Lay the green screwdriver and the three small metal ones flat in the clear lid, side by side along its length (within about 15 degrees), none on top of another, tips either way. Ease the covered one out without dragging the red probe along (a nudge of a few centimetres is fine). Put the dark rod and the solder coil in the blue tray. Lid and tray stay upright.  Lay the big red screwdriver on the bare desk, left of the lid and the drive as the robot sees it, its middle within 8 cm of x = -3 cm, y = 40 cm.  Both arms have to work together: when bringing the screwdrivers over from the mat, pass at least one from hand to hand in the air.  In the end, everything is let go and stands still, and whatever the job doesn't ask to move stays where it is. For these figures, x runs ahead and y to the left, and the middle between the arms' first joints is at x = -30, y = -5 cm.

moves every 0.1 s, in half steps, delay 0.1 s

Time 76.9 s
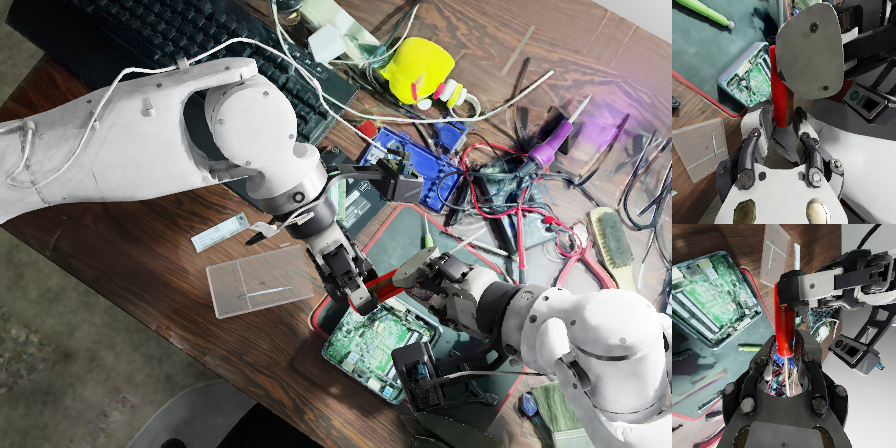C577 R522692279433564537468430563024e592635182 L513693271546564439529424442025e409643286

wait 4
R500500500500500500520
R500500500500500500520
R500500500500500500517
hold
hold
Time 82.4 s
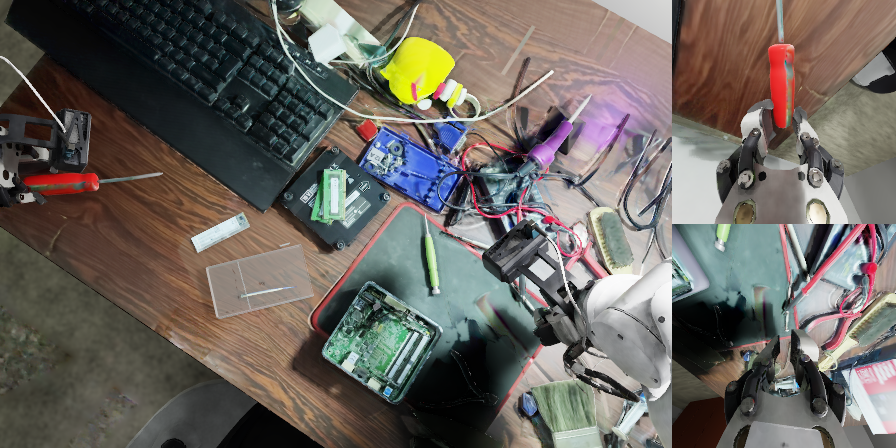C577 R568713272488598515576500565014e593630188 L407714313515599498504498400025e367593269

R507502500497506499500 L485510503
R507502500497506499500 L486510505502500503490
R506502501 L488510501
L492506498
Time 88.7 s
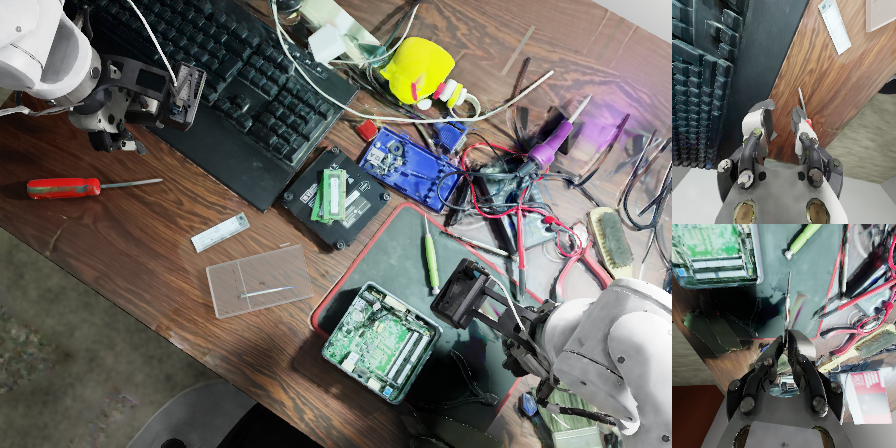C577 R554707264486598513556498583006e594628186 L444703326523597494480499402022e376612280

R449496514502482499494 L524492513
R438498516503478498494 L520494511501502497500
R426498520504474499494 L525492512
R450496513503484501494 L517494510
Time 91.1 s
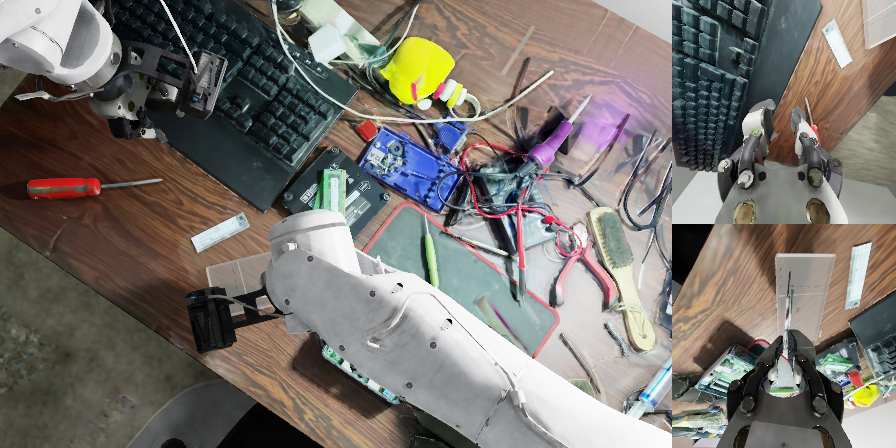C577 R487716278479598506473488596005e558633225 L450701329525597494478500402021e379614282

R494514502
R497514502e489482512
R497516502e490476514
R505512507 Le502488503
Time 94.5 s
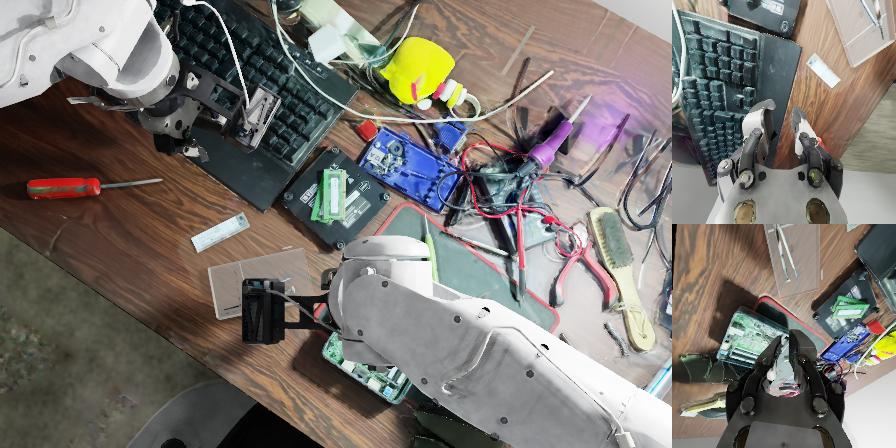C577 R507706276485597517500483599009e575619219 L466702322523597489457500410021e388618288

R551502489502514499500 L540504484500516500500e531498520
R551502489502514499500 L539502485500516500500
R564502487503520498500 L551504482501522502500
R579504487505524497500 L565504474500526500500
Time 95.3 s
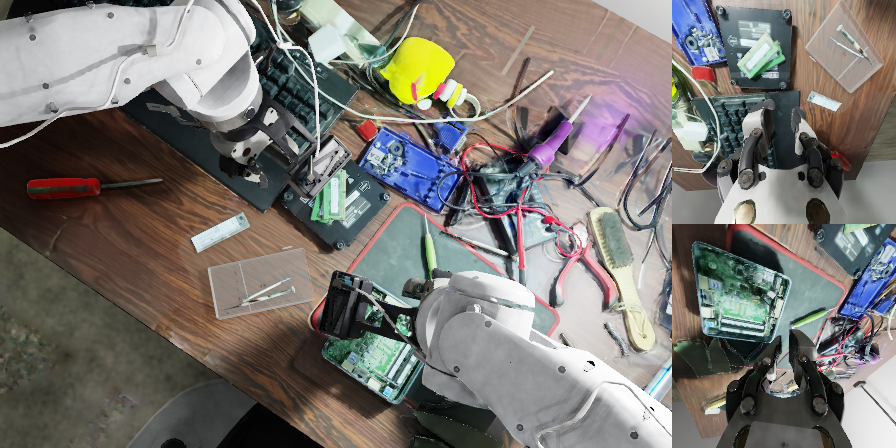C577 R531706273492597525526478594009e588619204 L486704313520596483434500425021e403619296

R548502489502514499500 L536504489501516502500e549466522
R549502490502516499500 L536502489501516502500
R562502488503520498500 L549502486501520502500
R577502485503524498500 L563504476501526502500
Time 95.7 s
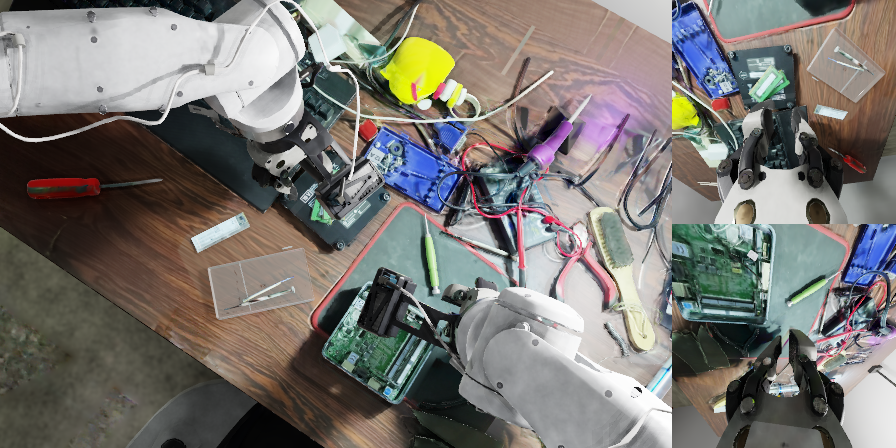C577 R542706271496596528538476589009e592619197 L496704309518596480424500435021e414614300

R549502490502516499500e514510464 L538502488504518502500
R549502490502516499500e512512465 L536502489503516501500
R560504488504520499500 L549506483501520502500e574468505
R576504484505524497500 L562504477501526502500e594464498
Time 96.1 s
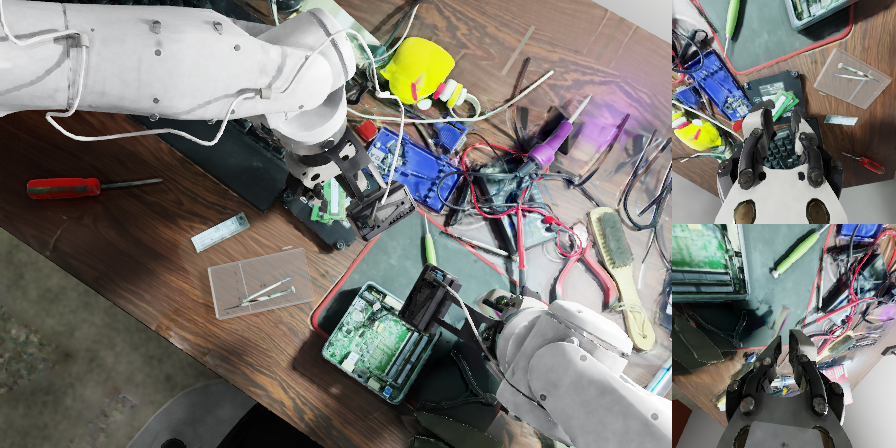C577 R554706270501595530549474583009e595620190 L506705305515596477416500446021e427610302

R545502488502516499500 L539502493504516502500
R546502490502516499500 L536502492503516501500
R562502488503520498500 L549506483501522502500
R579502487503524498500 L563504476501524502500e594478478
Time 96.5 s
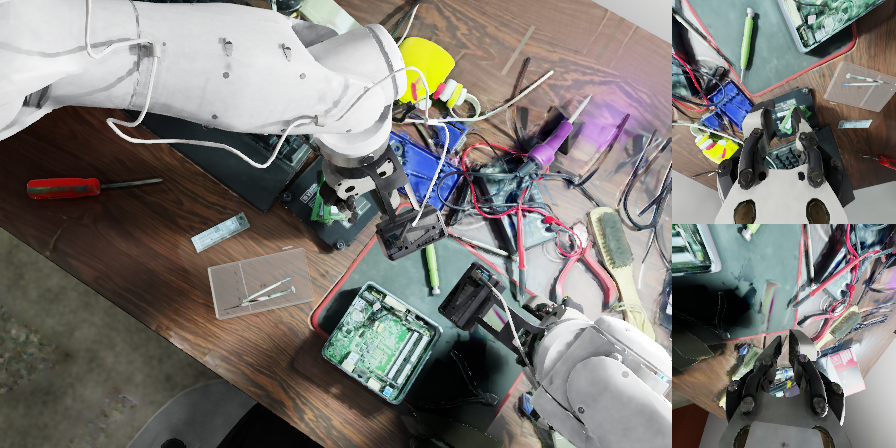C577 R566706268506595532559471575009e597619183 L515706301511596475409500458021e440606301

R549502490502516499500 L538504491504516502500
R549508490503518501500e503512473 L535510495504516499500
R555514489504520499500e502516472 L543516488503518501500
R561516487503522498500 L547516477498518501500e572502467
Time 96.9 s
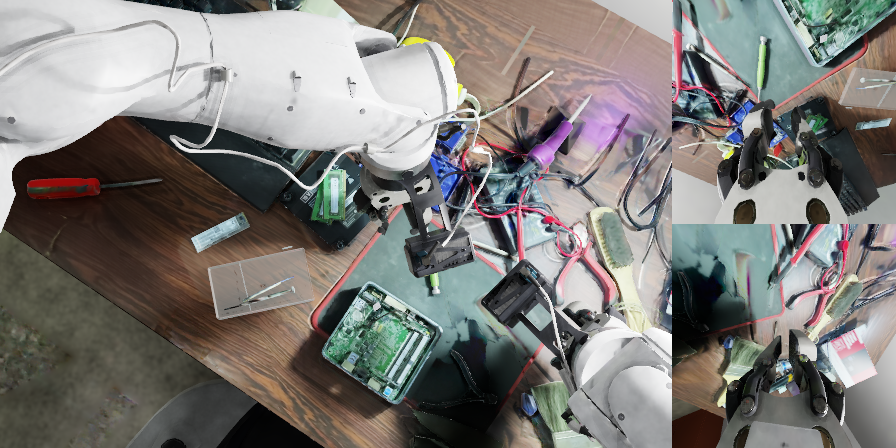C577 R577707266511594533568469566009e598620178 L525707297508597475404501471021e454604297

R546514490502516499500 L535514488501516502500e563498468
R527508493500510500500 L519508504506510501500
R522510492500508500500 L516508499503508501500
R521512495502508499500 L517510496500508500500
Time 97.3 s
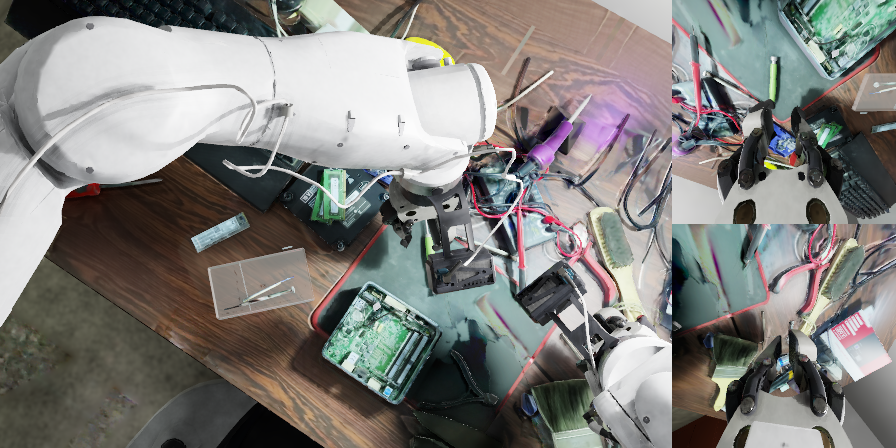C577 R585709265515593533574468559009e599621175 L531709294505596474402500480021e464604292

R523514494502508499500 L517514493500506500500e539496475
R519512492500506500500 L512512496503506501500e538490474
R517512493500506500500 L508508504507506503500
R515510494500506500500 L511506502503504501500
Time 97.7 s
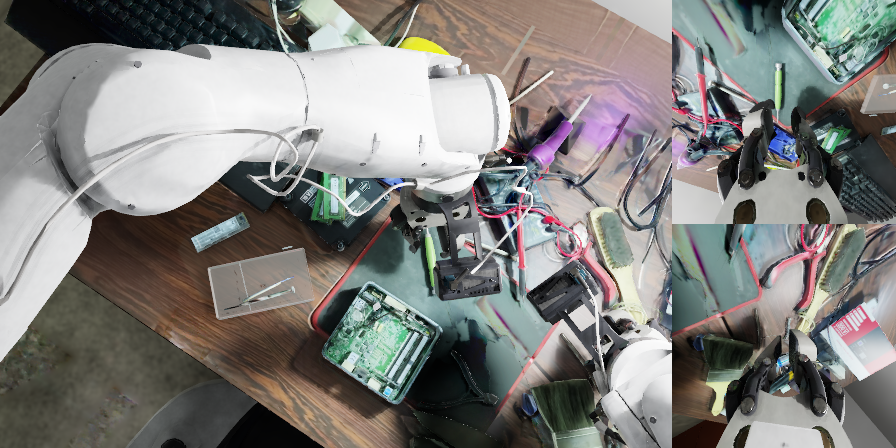C577 R588711265516593533577467555009e599622174 L534711293504596474401500485021e470604289

R514510493499506498500 L512506496500506500500
R515510494501506497500 L509508496e528500478
R511510495 L508508497e527494479
R505506494 L502504506
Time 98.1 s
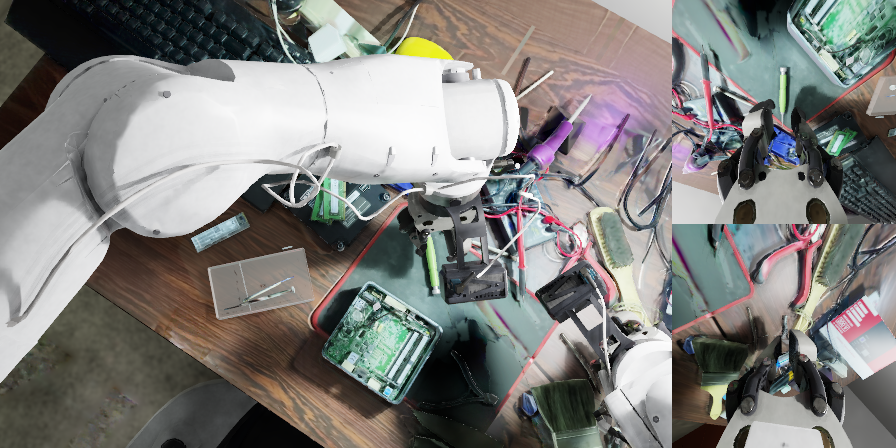C577 R591712264518592533578466552009e599622174 L536712292504596473401500487021e473605286

R504504495 L502500506
R502504496
R502504496
R501504494
R502502496
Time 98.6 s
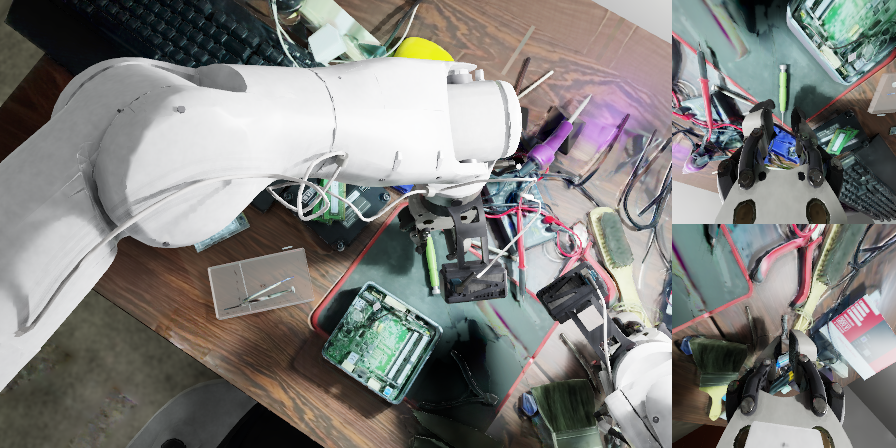C577 R591713264518592533578466552009e599622174 L536713292503597474401500487021e475604285

hold
hold
hold
R503518505500500500508 L499516496500502500507
R505532511500502500508 L502528492500502500507
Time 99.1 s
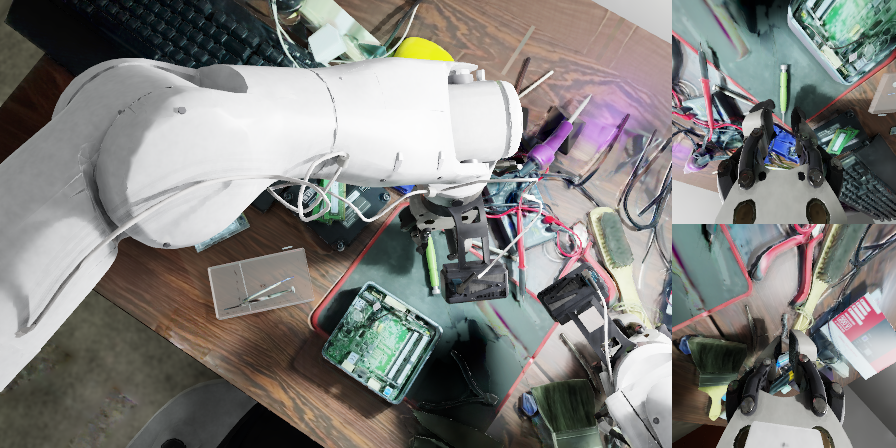C577 R592713264519592533578466552010e598623174 L536713292503597475401500488022e475605284

R504530509498502501506 L498528490498500501505
R501524509 L499524491
R504522509 L499522496
R503522508 L500522493e513510486
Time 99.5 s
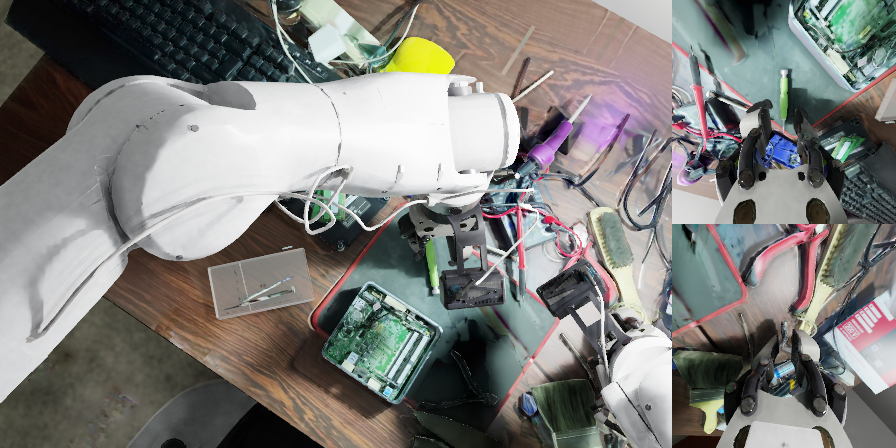C577 R593719266518593533579466551017e597625176 L537717291503597474401500488028e476608283

R502516506 L499516496e511504488
R501514504 L496514498
R501514504 L499514498
R501514504 L499516496
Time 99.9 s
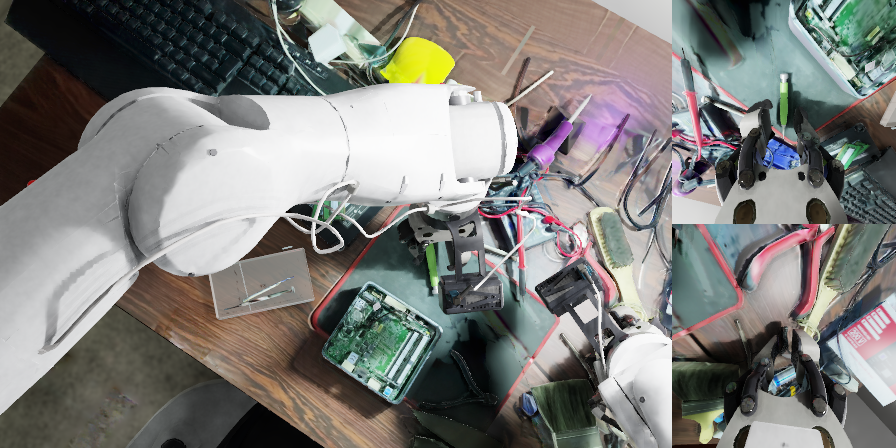C577 R593722267518593533579466551017e597626178 L537720290503597474401500488028e477610281

R501508504 L501510497
R501506504 L498508497
R501508504 L498510497
R498506504500500500482 L498508497500502500472
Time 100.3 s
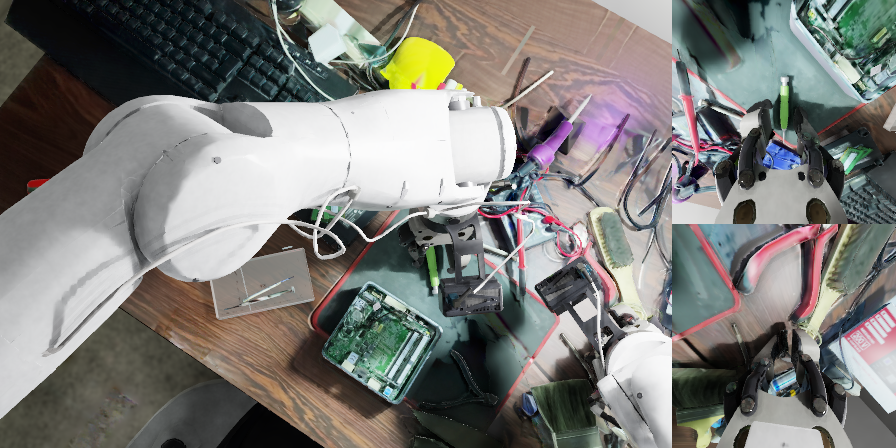C577 R594723267519593533579466551017e596627179 L537722290503596474401500488028e478612281

R497506499500500500482 L499506498500502500472
R498502501500500500492 L500502500500500500484
R497502499500500500494 L500502500500500500490
R497502499500500500494 L500502500500500500490
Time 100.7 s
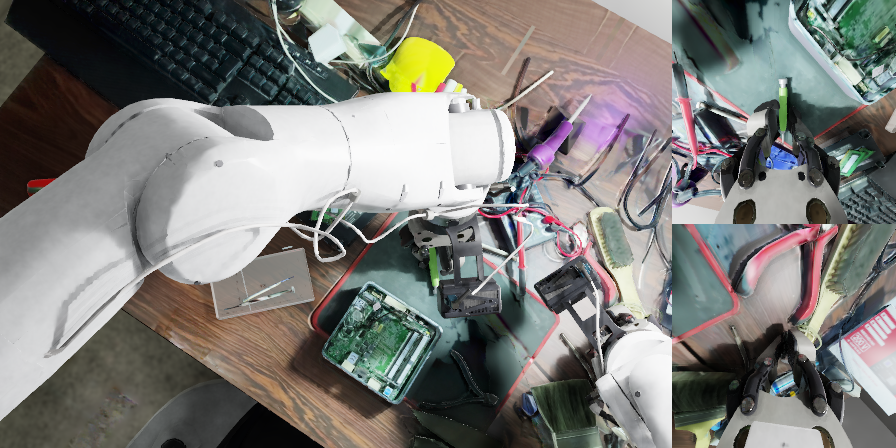C577 R594724268519592533579466551006e596627179 L537723289503596474401500488010e478612280

R497502499498500501494 L499502498500500500490
hold
hold
hold
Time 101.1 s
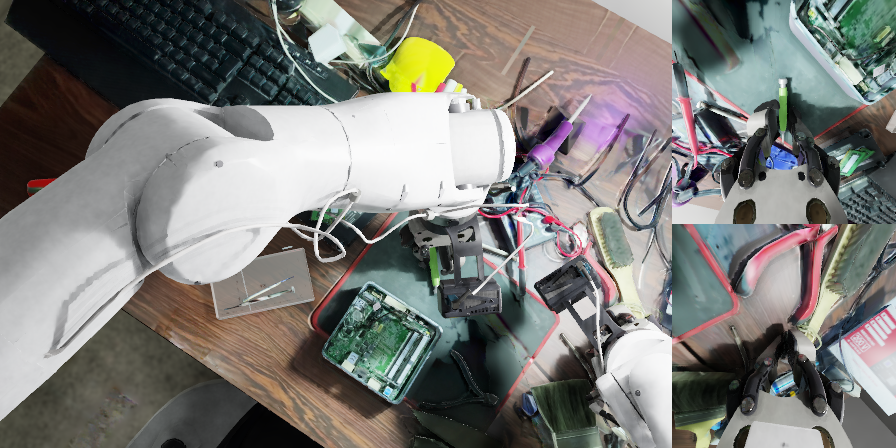C577 R594724268519593533579466551006e596627179 L537723290503597474401500488010e478611281

hold
R499488498 L497476499
R499476498 L497450499
R499452506 L490434502502488499490
R498436511 L478436503502476499490
R482434527505508504494 L463450499502468499490
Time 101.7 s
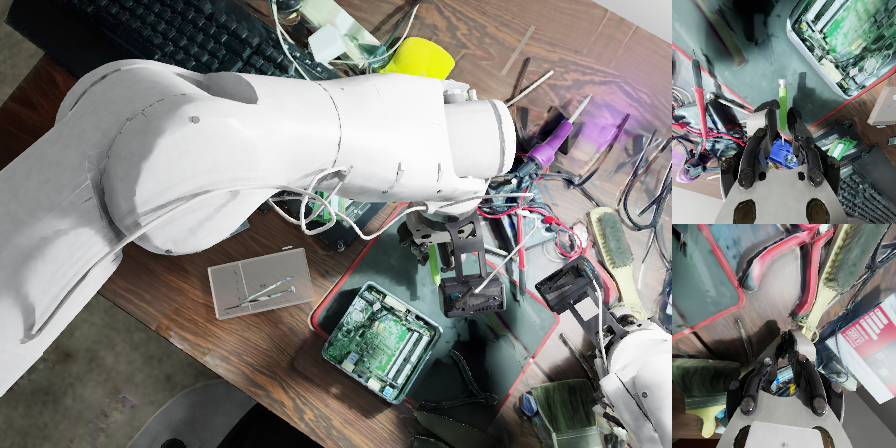C577 R593719267518593531579467551006e597625179 L535714289505597475402500482010e475602285

R470440538506516508494 L461460496502464499490
R455450548505518511494 L454470493502464499490e456436521
R451458549505518511494 L453474496501464497490e458442517
R446470549505518511494e483520539 L447482500502464499490
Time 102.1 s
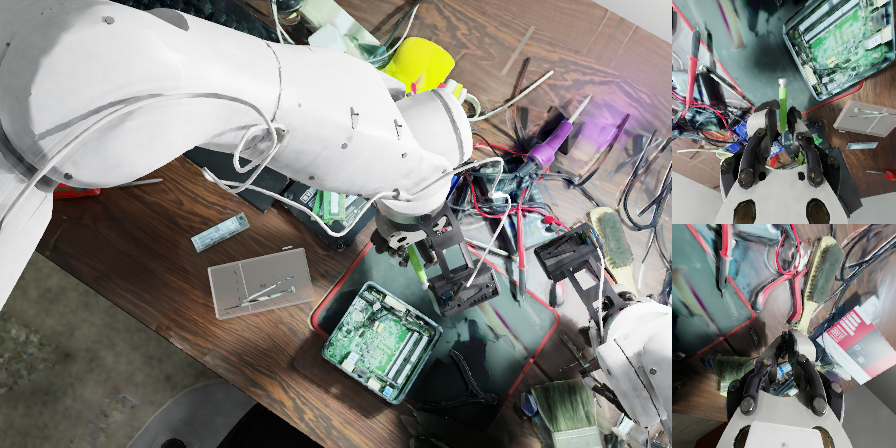C577 R586709273516594531587471541006e596624183 L527708288512597478410502457010e465589291

R444480549505520511494e480524541 L447488500503462501490
R437492546505520511494 L446492496502462499490
R439494545504518509494 L444496497502462499490
R437496543502518510494 L444498497500462500490
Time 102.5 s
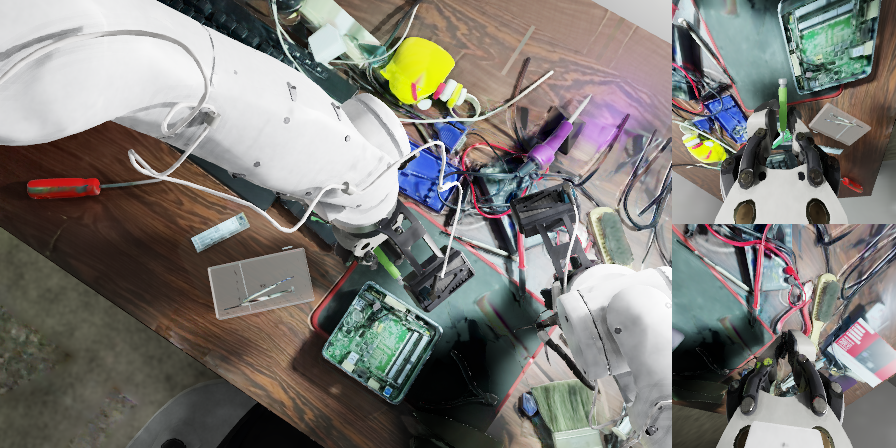C577 R574706282514594532593477527006e592627191 L516706288519597484425504434010e456582294

R439496545504518512494 L446498496500464500490e439494520
R439496545504518512494 L446498496502462499490e436498520
R439496542504518512494 L450498491501460497490
R437496543504518512494 L447500490501464497490
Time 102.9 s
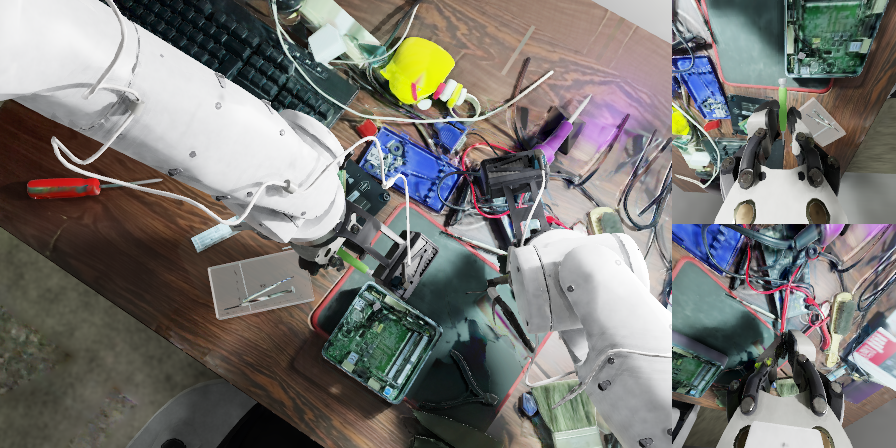C577 R562706290511594532598484514006e586631200 L506706288523597492447505415010e445581297

R437498543502520510494 L445500494502462499490
R436496544502520510494 L445502494500462500490
R436496544504518512494 L449504494500462500490e444514510
R437496543504518512494e452522536 L452512497502462499490e446524510
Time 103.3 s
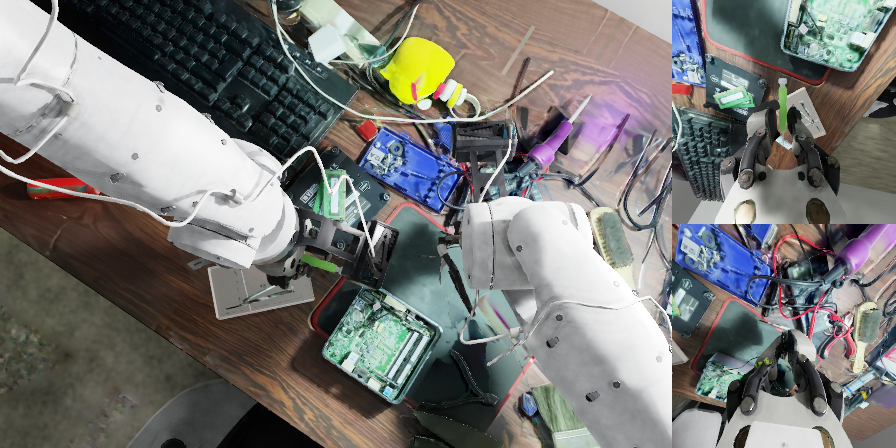C577 R549706299508594532600492500006e578634209 L495707287525597500472507404010e436581299

R439496542504520512494 L457520491501462497490
R439500545504520512494 L462530490499462498490
R441502548504520512494 L463536492499462498490
R452510553504520512494 L468538496499464498490
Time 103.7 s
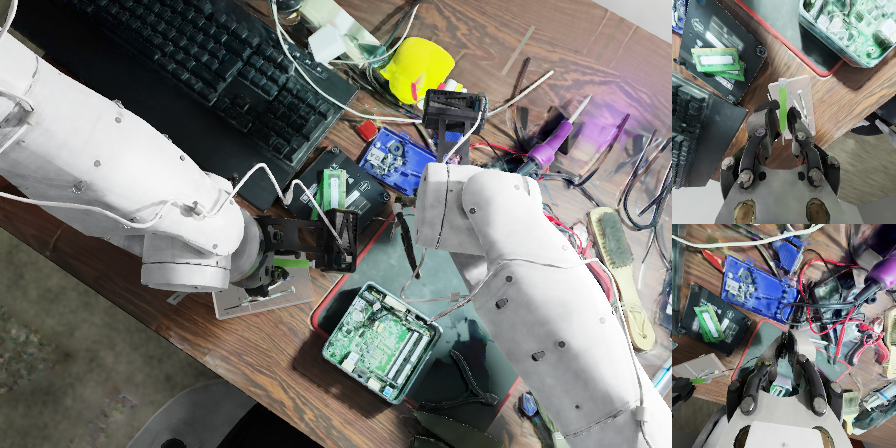C577 R537706307505594534599500486006e567638216 L486711286525596509500509400010e428587301

R461516559504522512494 L474536494499466498490
R476524560504522512494 L485542496501480497490
R484528557504520512494 L493546497e498548504
R494520533500514507494 L497532502
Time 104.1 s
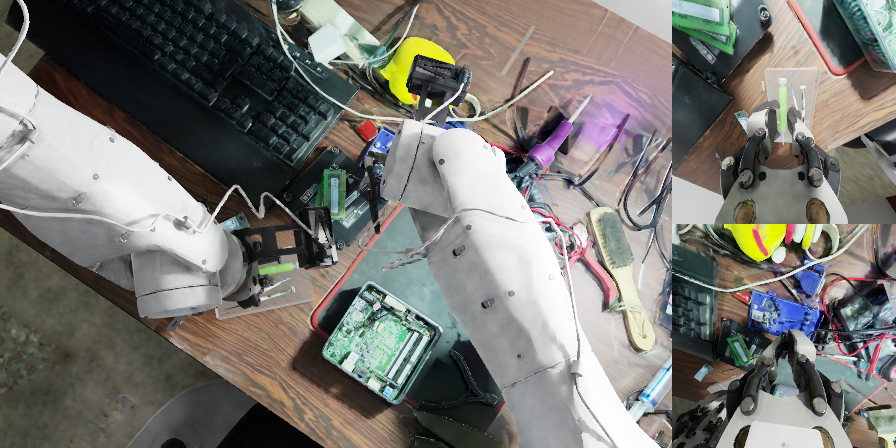C577 R530710319502593536596508472006e554639223 L481719285524596513518509402010e425595302

R497518527499510506494 L501516502
R499520530502510506494 L503508505
R502514520501508504494 L505504504
R505514511 L506502501
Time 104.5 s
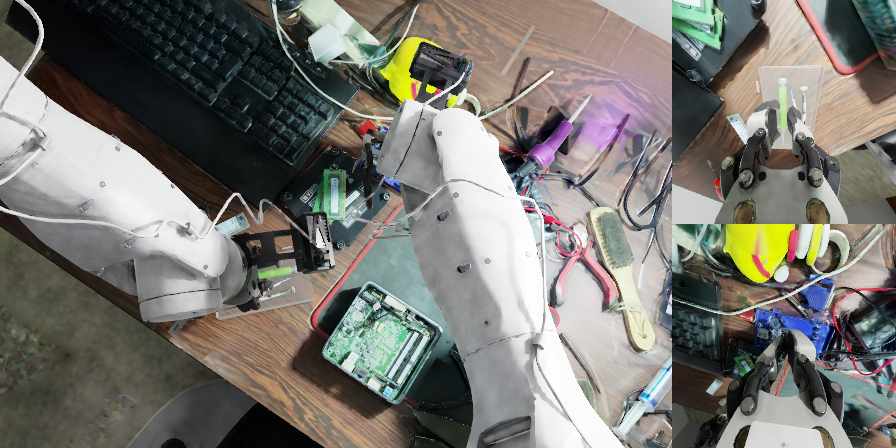C577 R529715325501593536593512466006e544638227 L481723285524596513519508402010e425599303

R508516509 L504502499
R509516506 L503502498
R507508503 L503502498
R505504504 L502502496
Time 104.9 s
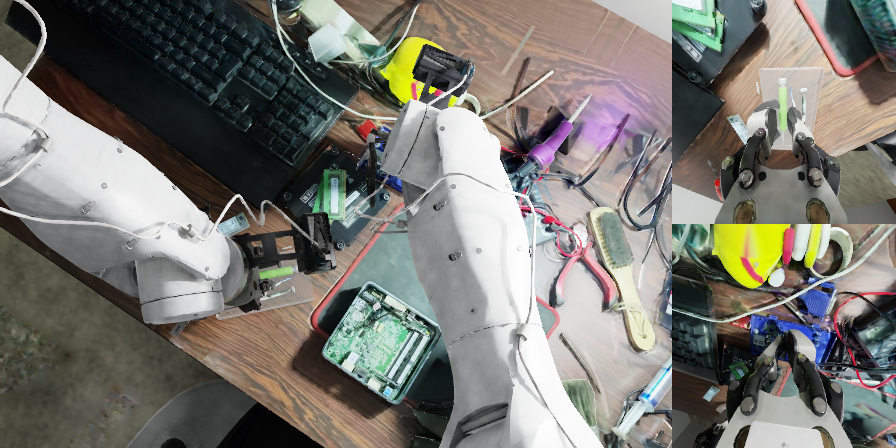C577 R530719326501593536593512465006e539636229 L481723285524596514519509402010e425599303

R506506505 L504502495
R505508504 L503502493
R507508503 L502502492
R505508504 L502502492
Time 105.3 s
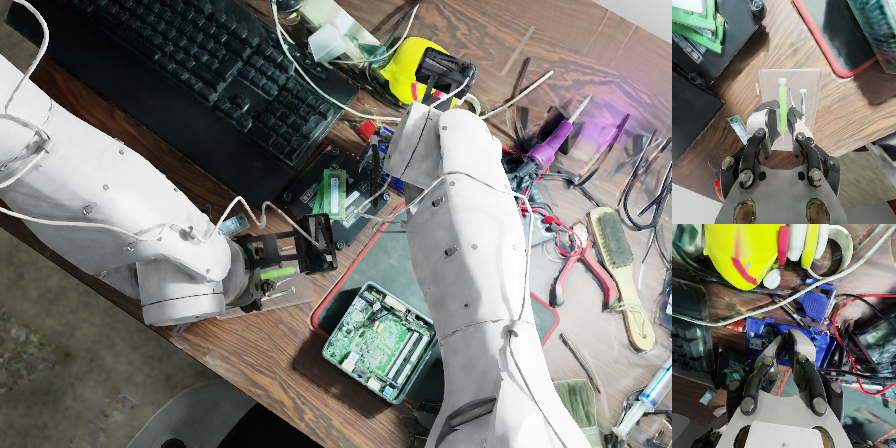C577 R531721326501593536593512465006e535635230 L481723285524596514519510402010e426600303

R505504504 L502502492
R502498503500502500514 L500502493498500501514
R502496503500502500506 L500502493
R501496502 L499500496
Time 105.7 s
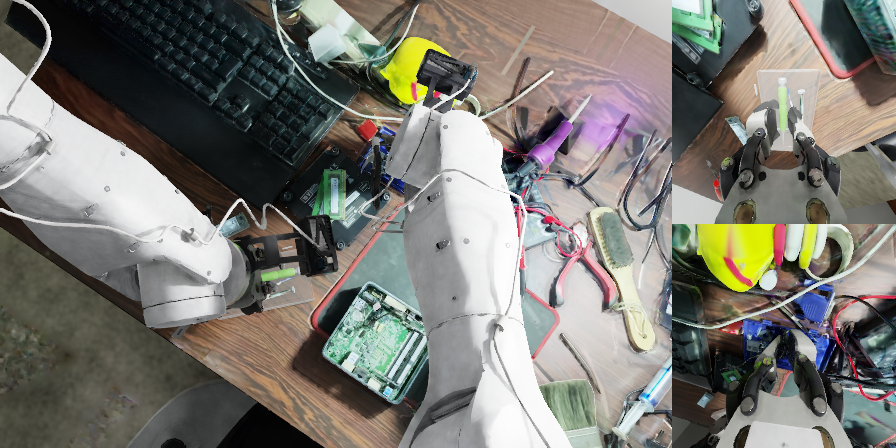C577 R532722326501593536593512465011e531633231 L482723284524596514519509402016e426600303

R499496503e509504499 L501498502500500500493
R499496503e509504499 L501498502500500500491
L501498502500500500493
hold
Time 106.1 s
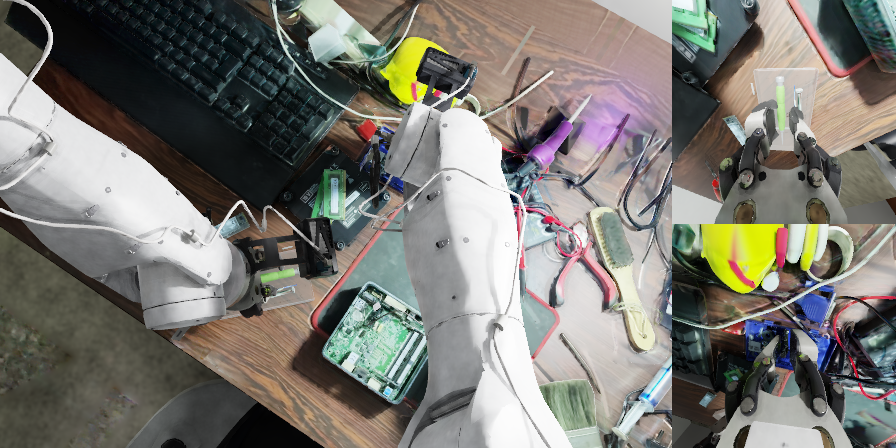C577 R532722327501593536593513465012e531633231 L481723283524596513519509402015e426600303

hold
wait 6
R492478498 L500484500
R482456495 L500468500
R494438477503488501500 L513450505503504498500
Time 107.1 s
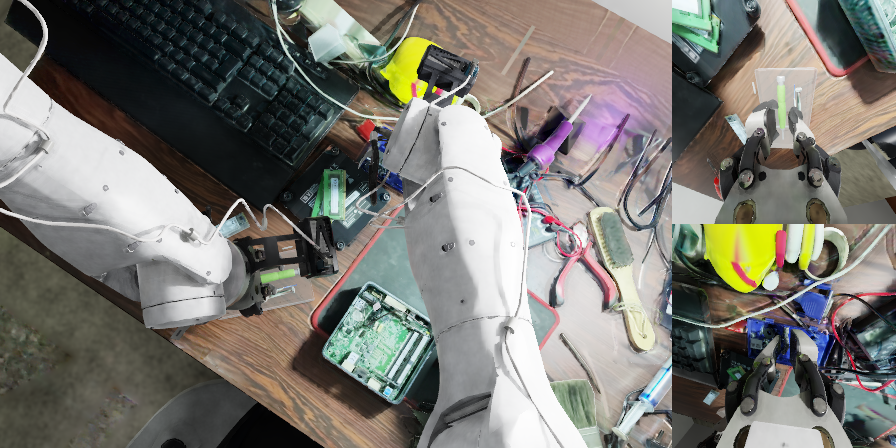C577 R531718326502593535592512463012e537635229 L482721283524596513519509402014e426598302

R508432458501480502500 L525438507505508497500
R534452447501478502500 L540446509507512495500
R544472448503476501500 L550458509508514494500
R549486444500478500500 L551466506508516494500e516488499
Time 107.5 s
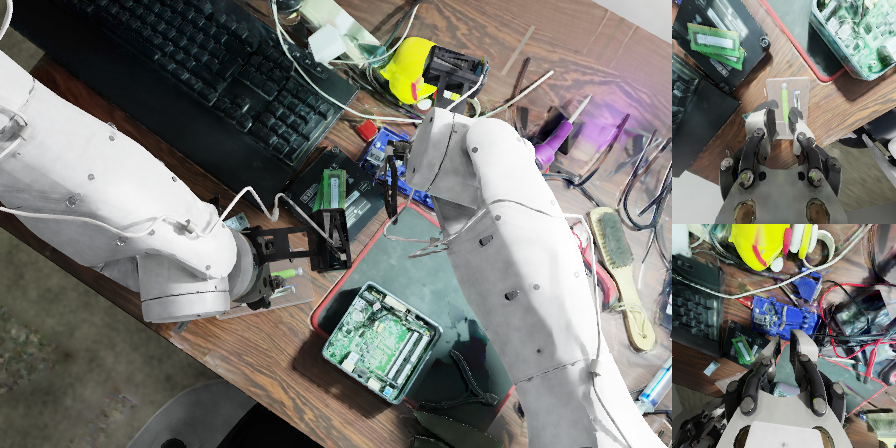C577 R534707318496593536596514476012e558639221 L487711285526595515513512402014e426591302

R548496443500480500500 L553476507508516494500e519496499
R548502443500478500500 L556484507508514494500
R548506440498478501500 L557486509510514493500
R548506440498480501500e548510443 L557492509508514494500
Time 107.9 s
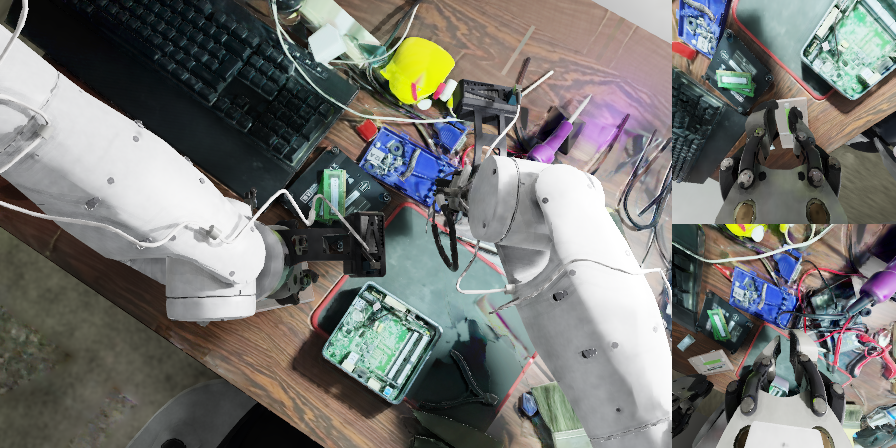C577 R543705307490593536599514492012e573640210 L498706286532593517503517401014e431589302

R548506440498480501500e542510442 L558498511509514496500
R548506443499480503500 L558502511509514496500
R548504443498480501500 L557502509508514494500
R549504441498480501500 L557502509508514494500
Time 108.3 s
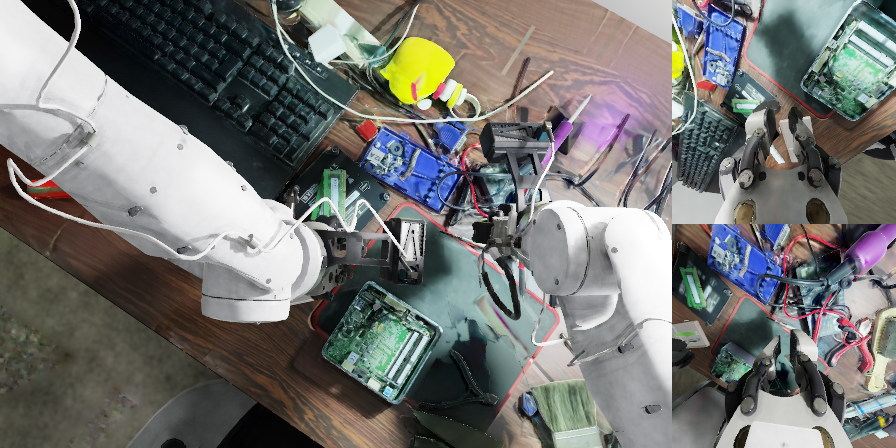C577 R553706296484593533599515507012e582640199 L509705287536591519494523403014e439590301

R548502443499480503500 L559502508508514494500
R549504441498482501504 L561502507508514494500e531518496
R549504441500480500500 L560502510508512494500e528520495
R548504443500480500500 L557502509507512495500
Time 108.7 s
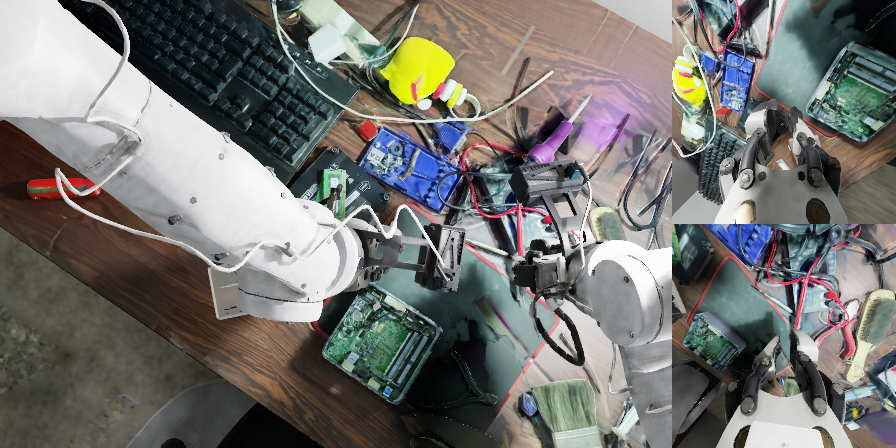C577 R562706284478593530596516522014e588638189 L520705289542589520485528405014e446592300

R549504441499482503500 L559504508508514494504
R548504443499480503500 L559506508508514494500
R551504443498480501500 L558508506508514494500
R547510445498480501500 L556512507508512494500
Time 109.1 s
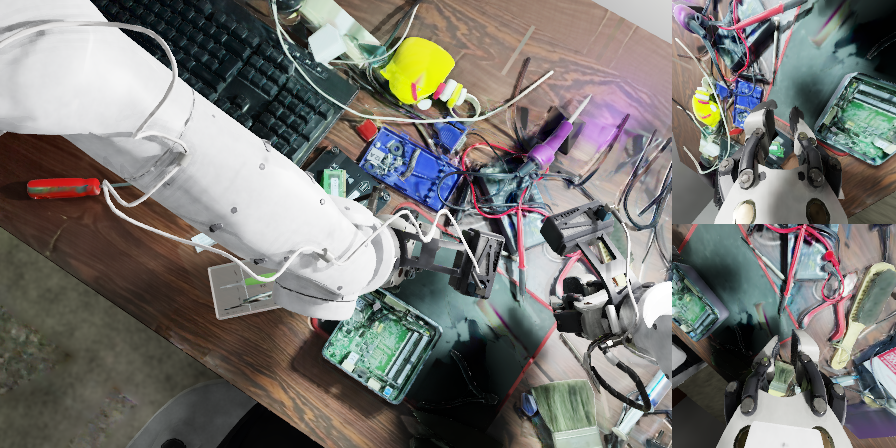C577 R572706273473593526591517538015e593636179 L532706290546586520477534409017e452594298

R544514450498482501500 L548516506507512495500
R538518457498488501500 L539516504507510495500
R530516462498490501500 L531514506506508498500
R519512475498494501500 L517510503504506499500e506518498
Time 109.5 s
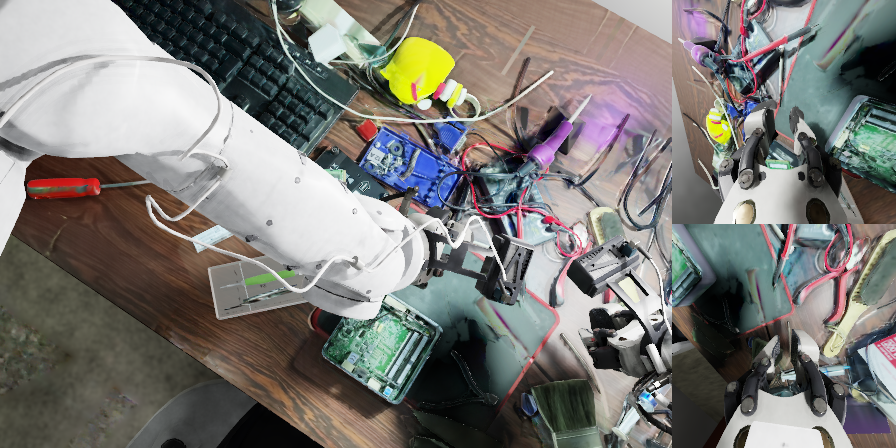C577 R580708264469592522586517549015e595634173 L541709291551584521472539412017e458597296

R515514483500496500500 L515508504e502518499
R512516482500494500500 L514510503502502499500
R514518481498494501500 L514508503
R511514485 L510508500502504499500
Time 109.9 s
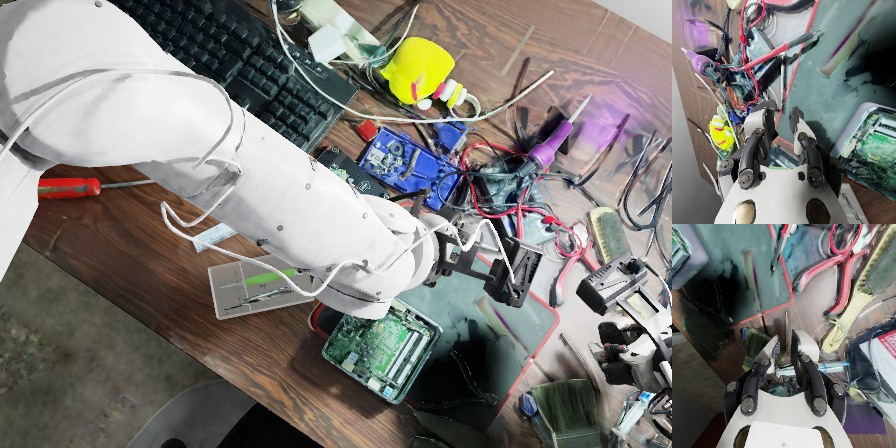C577 R582710261468592521583517553015e595633171 L544710292551583521470541414017e459600295

R510512486498496501500 L510508500
R508512487 L508508502502504499500
R508512487498496501500 L508506502
R508512487 L507506503502502499500
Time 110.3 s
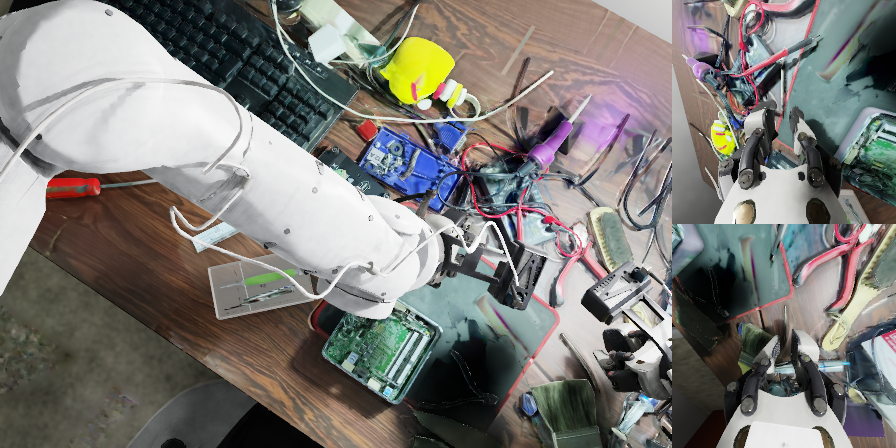C577 R584711259467592520581518556015e595633171 L546711292552583520468541415017e461601294

R508510490 L506506501
R504508492 L503504501
R501506494
R501504494
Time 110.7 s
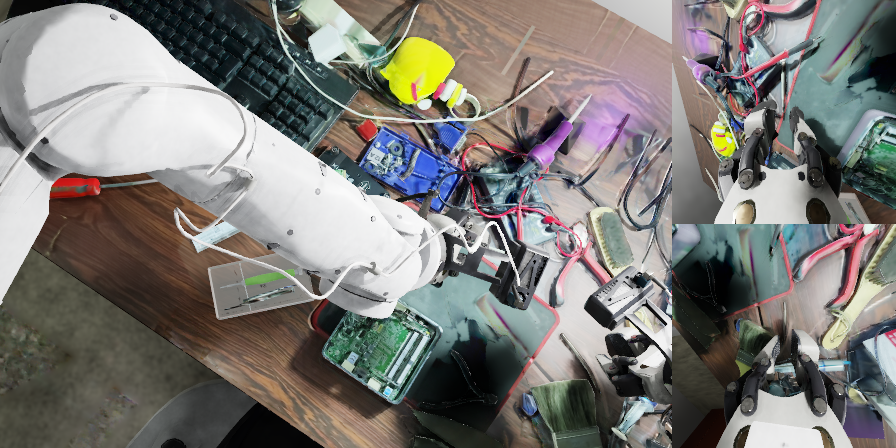C577 R585712258466592519581518556015e595634170 L546712292553582520468542415017e461602294

R499504496
R499504496
R499504498
hold
hold
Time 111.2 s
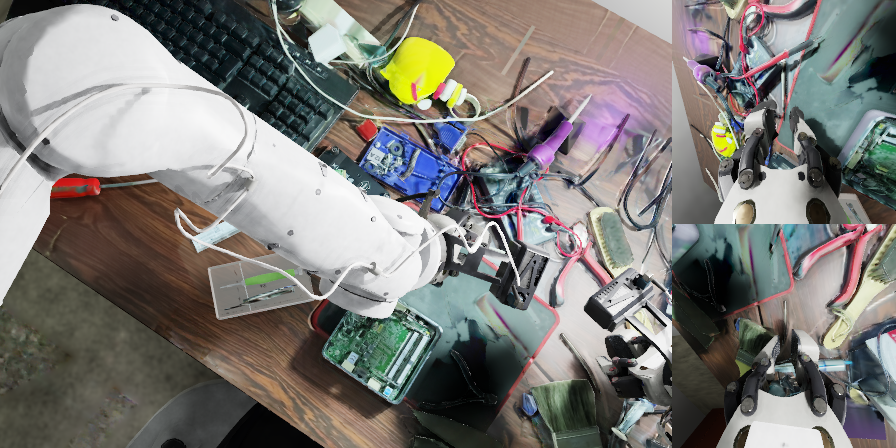C577 R585713257466592519581518556015e595634170 L546712292553582521468542415017e461602294

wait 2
R494518502 L512520504
R489532505500502500500 L520534508
R487532502 L517532507
R490526502500502500500 L515526507
R492522503 L513522505
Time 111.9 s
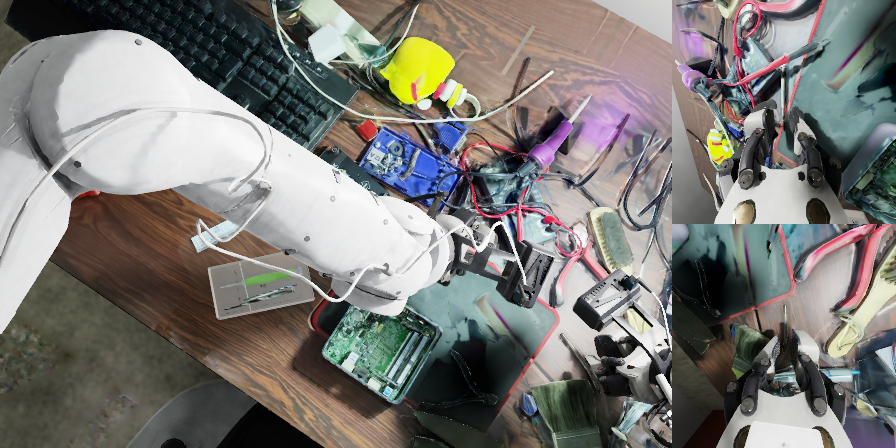C577 R584718258466592519581518555015e594636171 L550717293553582520468542415017e464607292

R492520503500502500500 L511520505
R493516505 L508516504
R495514503 L507514503
R495514503 L507512503
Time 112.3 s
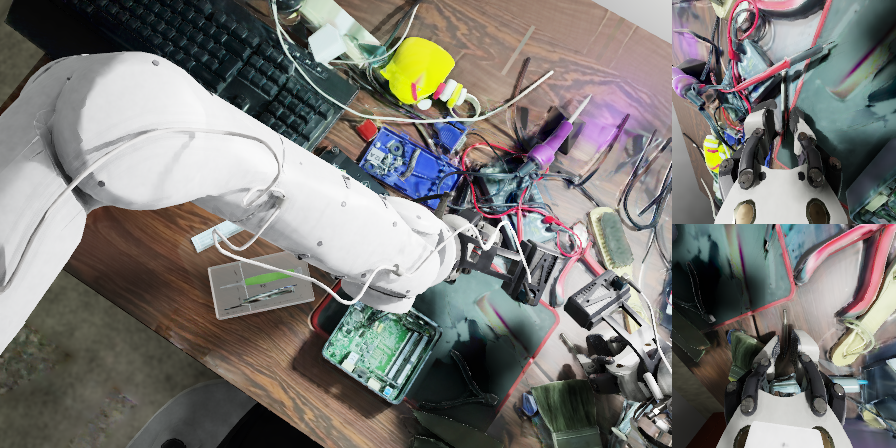C577 R582722258467592520582518554015e593637172 L552721294553582521468542415017e466610291

R495514503 L507512503
R496508501 L504508502
R497506502 L503508501
R497508502 L500510500
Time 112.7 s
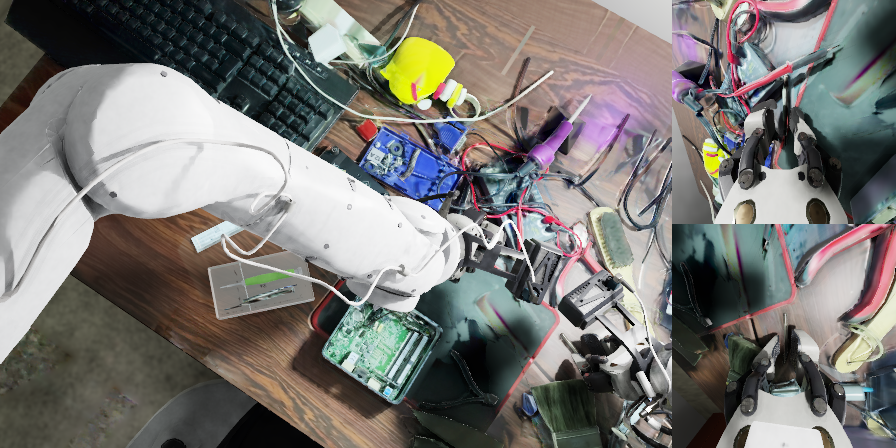C577 R582724259467592520582518554015e593638173 L554722295554582521468543415017e467612290

R497506502499502498484 L498510497500498500483
R499506498499502498484 L494510495498500501483
R498504497500500500493 L495506496499500503493
R498504497498500501494 L492508496
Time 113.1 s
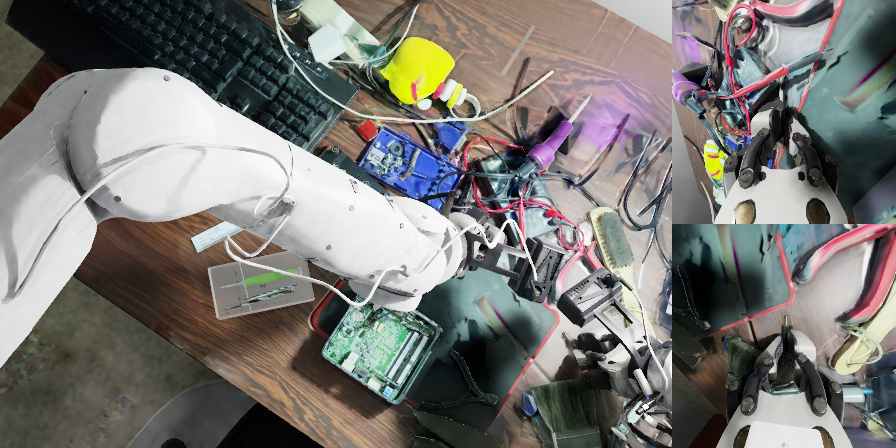C577 R581724260467592521583517554007e593638173 L555722296554581522469543416000e467613289

R498504497498500501494 L492508496
R499504496 L492508496
R499504496 L491508494
R501504497 L491508494
R499502498 L492508496
R501502497 L492508496
R501502497 L491508494
R501504497 L491508494
R499502498 L492508496
R499502498 L492508496
R501502497 L491508494
R501502497 L491508494
L492508496
L492508496
L491508494
R499490498 L491496494
